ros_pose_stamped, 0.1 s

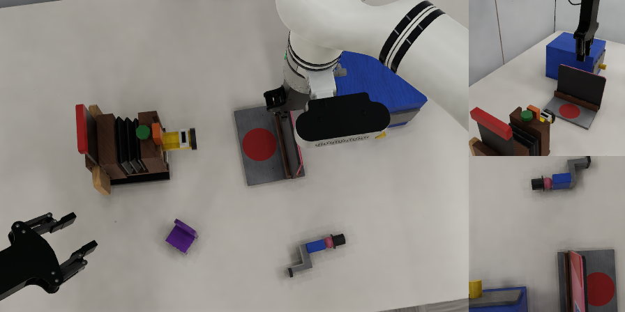R 420 -98 163, 0 0 -100, -3 100 0, 29. L 283 205 210, 42 -70 -58, -86 -51 0, 38. Camera 168 24 921, 26 -4 -97, -14 -99 0
right_pose: {position: {x: 0.4199, y: -0.0980, z: 0.1634}, orientation: {x: 0.013, y: -1.000, z: 0.000, w: 0.001}}
right_gripper: {position: 0.0288}
left_pose: {position: {x: 0.2828, y: 0.2049, z: 0.2105}, orientation: {x: 0.772, y: -0.440, z: 0.398, w: 0.227}}
left_gripper: {position: 0.0384}

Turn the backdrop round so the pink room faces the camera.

right_pose: {position: {x: 0.4206, y: -0.0977, z: 0.1349}, orientation: {x: 0.012, y: -1.000, z: -0.001, w: 0.001}}
right_gripper: {position: 0.0291}
left_pose: {position: {x: 0.2829, y: 0.2050, z: 0.2105}, orientation: {x: 0.772, y: -0.440, z: 0.398, w: 0.227}}
